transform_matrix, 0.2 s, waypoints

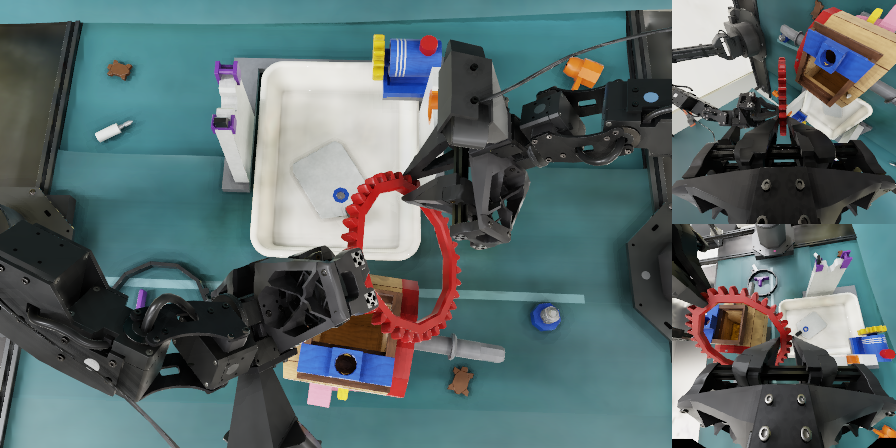R 44 -67 222, -2 69 -72, 99 -6 -9, 19. L -61 -4 276, 40 -65 -64, -1 70 -72, 12. Camera -176 0 785, 30 2 -95, 3 -100 -1
right matrix: 0.106 0.994 -0.018 0.044 0.718 -0.064 0.693 -0.067 0.687 -0.086 -0.721 0.222; gripper: 0.019
left matrix: -0.915 -0.015 0.403 -0.061 -0.298 0.698 -0.651 -0.004 -0.271 -0.716 -0.643 0.276; gripper: 0.012

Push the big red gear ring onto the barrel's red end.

right matrix: 0.107 0.994 -0.018 0.044 0.719 -0.064 0.692 -0.067 0.687 -0.087 -0.721 0.222; gripper: 0.009
left matrix: -0.915 -0.014 0.404 -0.061 -0.298 0.699 -0.651 -0.004 -0.273 -0.715 -0.643 0.276; gripper: 0.000
